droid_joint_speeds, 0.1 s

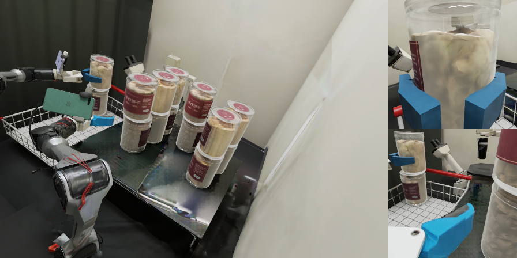R joints 72 79 -54 82 -53 70, 349 32 286, 92 34 -19, 34 -94 -1, 120. L joints 28 126 -106 76 -64 70, 644 298 282, 80 -59 12, -59 -81 -2, 119. Camera -252 -529 800, 84 21 -51, 39 -87 29

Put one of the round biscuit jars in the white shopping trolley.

[0.19, -0.39, 0.16, 0.27, -0.30, -0.19, 0.00, 0.01, -0.13, 0.18, -0.05, 0.04, 0.06, 0.00]
